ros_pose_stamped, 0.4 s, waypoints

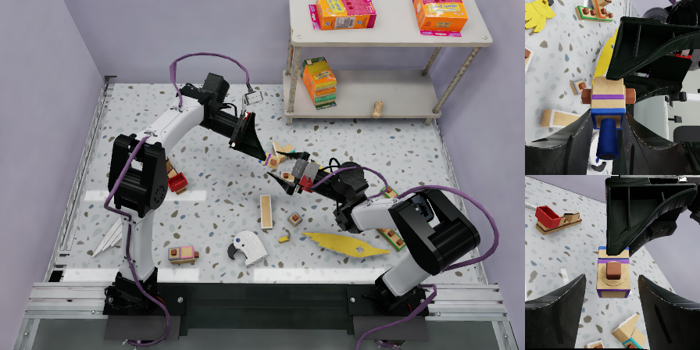R 307 -22 181, 39 92 9, 77 -38 51, 54. L 328 14 185, -27 -92 -29, -58 -9 81, 31. Camera -170 15 961, 49 0 -87, 0 -100 1
right_pose: {position: {x: 0.3068, y: -0.0219, z: 0.1810}, orientation: {x: -0.443, y: -0.507, z: -0.703, w: 0.229}}
right_gripper: {position: 0.0536}
left_pose: {position: {x: 0.3276, y: 0.0141, z: 0.1854}, orientation: {x: 0.733, y: -0.328, z: 0.080, w: 0.591}}
left_gripper: {position: 0.0306}

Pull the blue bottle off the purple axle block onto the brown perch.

right_pose: {position: {x: 0.3095, y: -0.0227, z: 0.1728}, orientation: {x: -0.455, y: -0.505, z: -0.696, w: 0.230}}
right_gripper: {position: 0.0534}
left_pose: {position: {x: 0.3269, y: 0.0146, z: 0.1849}, orientation: {x: 0.733, y: -0.328, z: 0.080, w: 0.591}}
left_gripper: {position: 0.0000}
